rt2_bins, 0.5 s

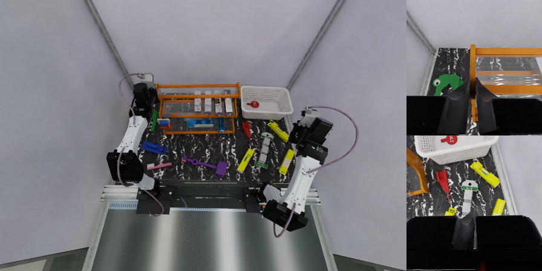R 252 -398 294, 80 -16 -58, -19 -98 -1, 0. L 488 312 312, 96 4 -26, 4 -100 0, 10. Camera -152 17 975, 49 2 -87, 3 -100 -1

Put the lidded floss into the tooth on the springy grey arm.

0 128 128 128 128 128 128 255 126 127 127 128 128 130 255
